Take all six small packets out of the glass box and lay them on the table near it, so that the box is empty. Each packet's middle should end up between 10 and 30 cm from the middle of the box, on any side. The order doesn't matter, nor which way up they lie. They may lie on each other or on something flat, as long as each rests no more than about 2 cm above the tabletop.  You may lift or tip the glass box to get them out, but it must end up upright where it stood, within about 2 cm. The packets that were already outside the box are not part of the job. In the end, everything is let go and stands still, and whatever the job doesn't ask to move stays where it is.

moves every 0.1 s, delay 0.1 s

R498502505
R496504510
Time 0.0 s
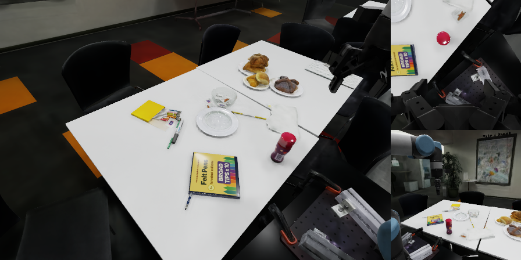C546 R598567347501600498599499489085

R491510524
R487516537499501501500
R479525556497502502500
R473533571495503503500
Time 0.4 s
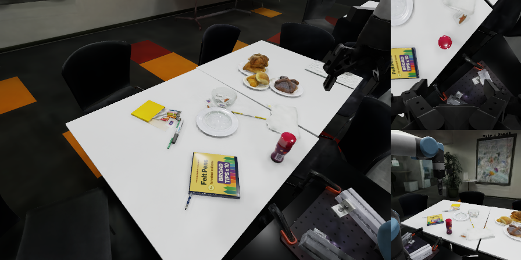C546 R596569353501600497599499488085

R468540584492504505500
R465545591490506507500
R463548594486508510493
R463551595484510512493
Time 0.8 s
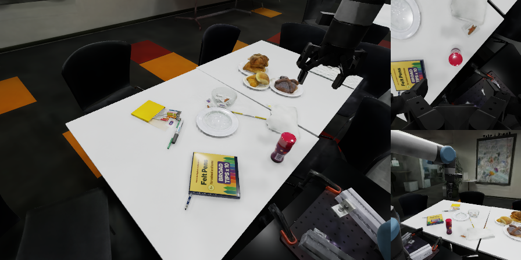C546 R588578373496600491599502485085

R463552594481512513480
R463554592479513515480
R464555589477514516471
R465556586476515517472
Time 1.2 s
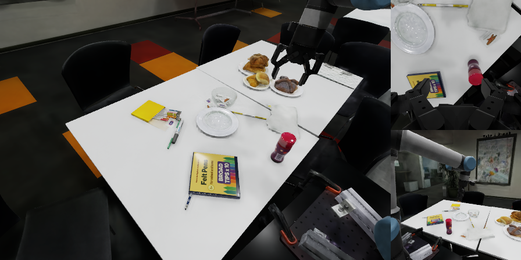C546 R578590396484596477596510474067

R465558582475515518470
R466559580474516518472
R465562577474516518481
R465565575474516518484
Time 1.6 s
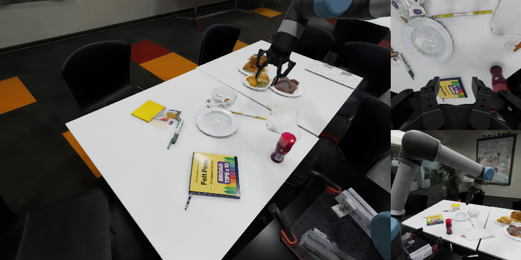C546 R569603416466586461590517460038

R467568569477514515495
R468570564480512513500
R473566553485509509500
R476562544490506506500
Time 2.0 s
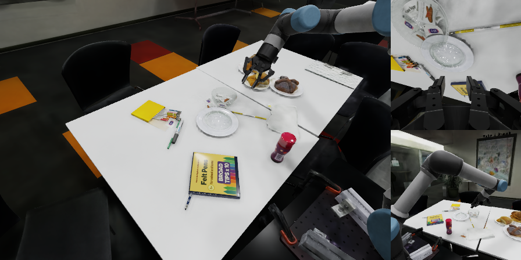C546 R561619432451572451583519447034

R482550531494503504500
R487539521496502502500
R491526512
R495517505
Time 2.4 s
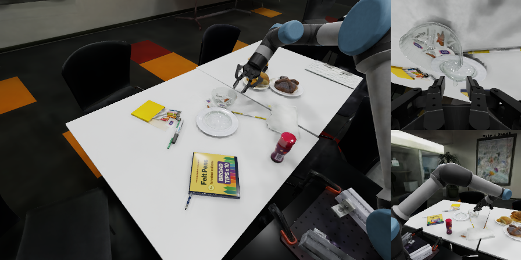C546 R557630440448569449580520444034

R497510502
R498506499
R498504499
R498503498
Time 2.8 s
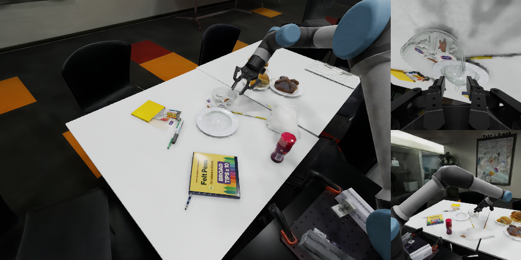C546 R557631441448568449580519443034

R498503498
R499502498
hold
hold
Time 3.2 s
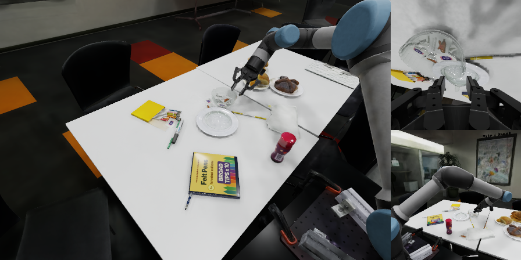C546 R556632441448568449580519443034

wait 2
R500502498
R499504495
R497510490
R495516485
R494521484
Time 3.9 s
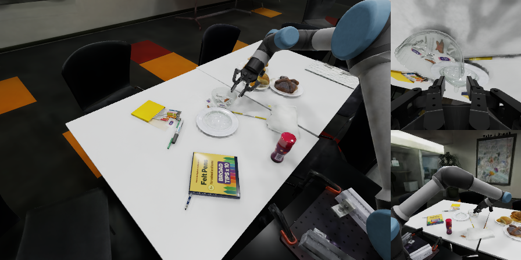C546 R556635439448568448580518443034

R493524485
R494524489
R495522493
R496518496
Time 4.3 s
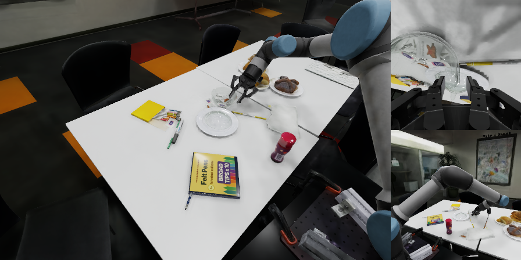C546 R555641435448568448580518443034

R497515498
R498510499501500500466
R499506500501500500466
R499503500501500500466
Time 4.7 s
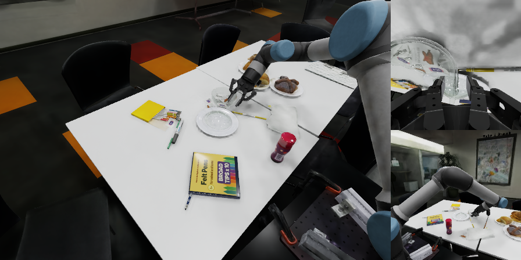C546 R554644435448568449580519443034

hold
R500501500500500500479
R500501500500500500493
R500501500500500500493
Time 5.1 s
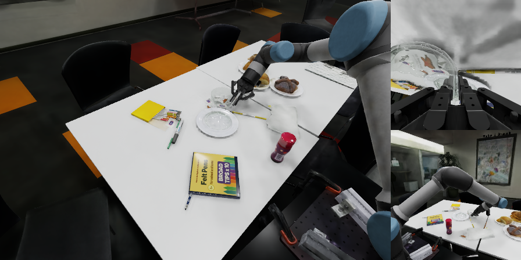C546 R554644435448568449580519443008

R500501500500500500493
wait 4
R501498500
R501495500
R501488500
R501481500
R500477500
R500475501
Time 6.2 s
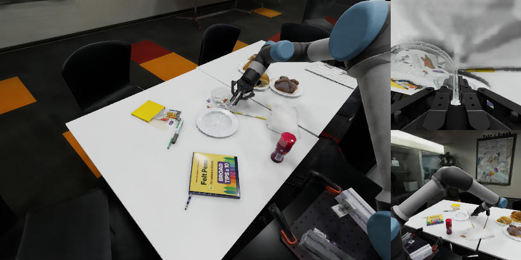C546 R554643434448568448580519443008

R500478502
R500482503
R500486503
R500489503
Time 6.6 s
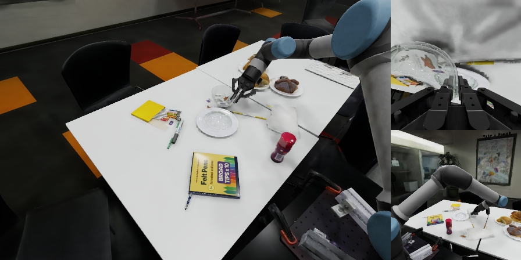C546 R554640434448568448580518443008

R500490503
R500491503
R500491503
R500493503
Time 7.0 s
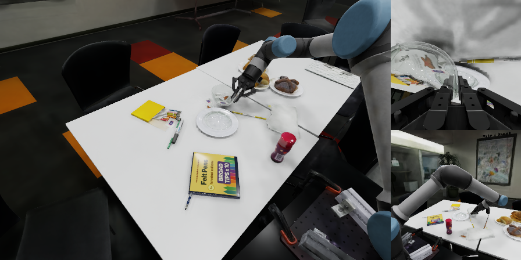C546 R554638434448568448580519443008

R500496502
hold
hold
hold
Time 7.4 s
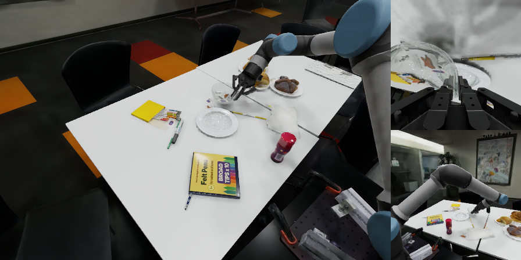C546 R554637435448568449580519443008

R500502499
R500502499
R500502499
R500502499
R500502499
R500502499
hold
R499501501501500498493
R497500503503500496493
R489498508507500491493
R482496513511500487493
R472493520515500482493
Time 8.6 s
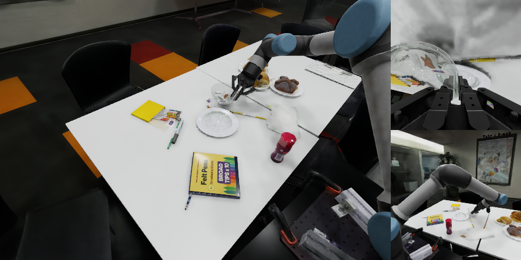C546 R552638436451572451581517444008

R464491527518500479493
R457490532521500477493
R452489535522500476493
R450490536523500475493
